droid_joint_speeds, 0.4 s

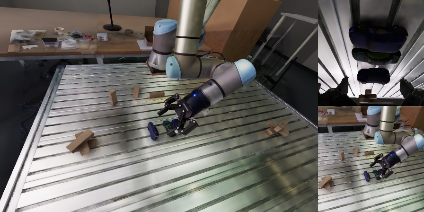R joints 82 -61 132 -174 -139 73, 450 -135 46, 4 -77 -64, 100 6 -1, 88. Camera 688 -270 415, -64 29 -72, 29 95 12

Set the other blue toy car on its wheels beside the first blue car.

[-0.14, 0.21, 0.01, -0.39, 0.04, -0.22, 0.00]
